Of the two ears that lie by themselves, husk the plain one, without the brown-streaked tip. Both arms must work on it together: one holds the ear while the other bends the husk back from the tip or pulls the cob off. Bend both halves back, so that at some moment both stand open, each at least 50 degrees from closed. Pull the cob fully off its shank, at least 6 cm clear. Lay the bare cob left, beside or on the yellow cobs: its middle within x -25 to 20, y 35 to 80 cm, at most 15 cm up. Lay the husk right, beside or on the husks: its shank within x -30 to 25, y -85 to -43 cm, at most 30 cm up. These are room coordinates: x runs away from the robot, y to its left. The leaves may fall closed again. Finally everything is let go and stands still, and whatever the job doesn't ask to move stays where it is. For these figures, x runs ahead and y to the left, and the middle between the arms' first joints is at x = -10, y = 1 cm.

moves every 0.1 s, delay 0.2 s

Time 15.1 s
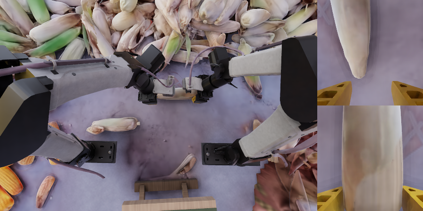C577 R539657298460591497497502600056 L496643292526597499497500400041

R513499503 L508504506502494501500
R513499503 L509502508503495501500
R513500503 L510502507503496501500
R513500502 L510502508503496501500
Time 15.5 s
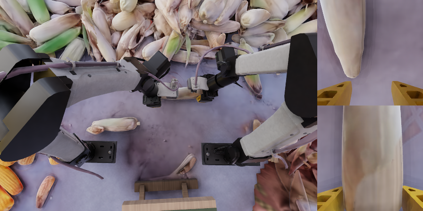C577 R544657299459591497494501600056 L499647290524597498501498400041

R512500502 L510501510504496500500
R513500502 L511500511504496500500
R512500502 L511498510504497500500
R509500502 L509497511504498500500
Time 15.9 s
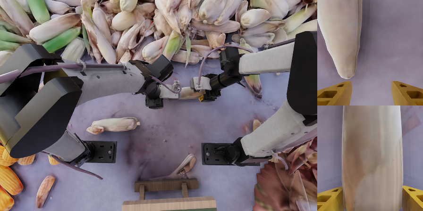C577 R547657299458591497493500600056 L501650289523597498504497400041

R507499501 L508495512505498499500
R506499501 L507493513505498499500
R505499501 L506494512504498500500
R505499501 L505494511504498500500
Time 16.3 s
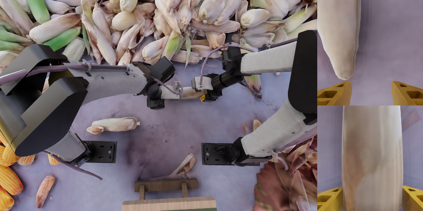C577 R548657299458591497493500600056 L502651289523597498505497400041

R505499501 L505494511504499500500
R505500501 L504495509503499500500
R503500501 L502496506
R502499501 L500498503
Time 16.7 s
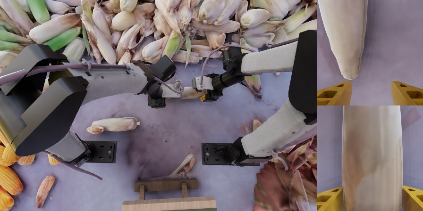C577 R549657299458591497493500600056 L503650291524597501506499400041

L499500500
hold
hold
hold
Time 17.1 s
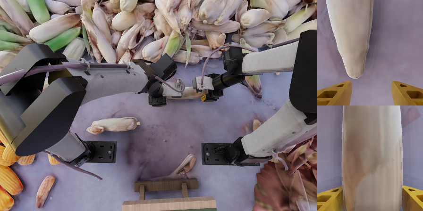C577 R549657299458591497493500600056 L504649292524597502506501400041

L505505499
L509509500500498500500
L511512499
L508508500
L505506501
L504506503
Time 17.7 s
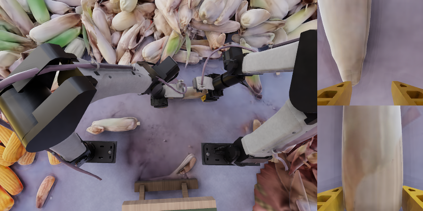C577 R549657299458591497494500600056 L505652291523597502507500400041

L503509502
L502508501
L502508500
L501509500
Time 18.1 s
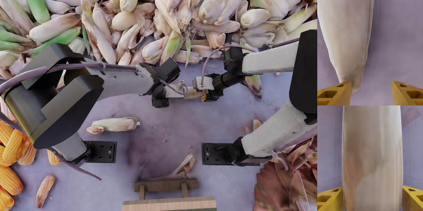C577 R549657299458591497494500600056 L506654291523597502508500400041

L500509499
L499506498
L499504498
L499504498
